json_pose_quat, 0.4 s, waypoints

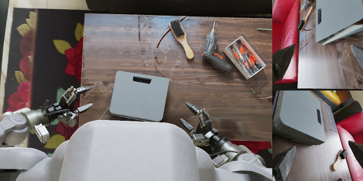R 219 -168 134, 64 65 -42, 60 -7 80, 87. L 254 170 134, 49 -76 -43, -60 6 -80, 88. Camera 82 -4 1353, 16 1 -99, 6 -100 0
{"right": {"position": [0.219, -0.168, 0.134], "rotation": [0.076, 0.501, 0.679, 0.531], "gripper": 0.087}, "left": {"position": [0.254, 0.170, 0.134], "rotation": [0.019, -0.428, 0.728, -0.535], "gripper": 0.088}}

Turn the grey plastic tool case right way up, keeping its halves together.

{"done": true}
